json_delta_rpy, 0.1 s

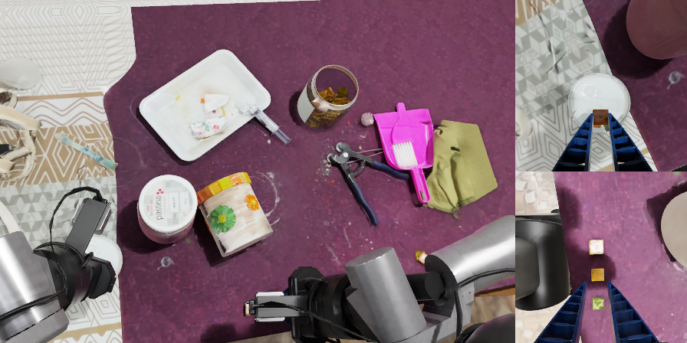R 164 -2 47, 1 26 -97, 100 0 1, 26. L 243 331 44, 24 -9 -97, -32 -95 1, 18. Camera 156 190 859, 30 -18 -94, -5 -98 17

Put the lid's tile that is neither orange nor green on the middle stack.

{"right": {"position": {"x": -0.4, "y": -0.3, "z": -0.2}, "rotation": {"roll": -0.2, "pitch": 0.0, "yaw": 0.0}, "grip": 0.27}, "left": {"position": {"x": -0.1, "y": -0.8, "z": 0.2}, "rotation": {"roll": 0.0, "pitch": 0.0, "yaw": -0.2}, "grip": 0.11}}
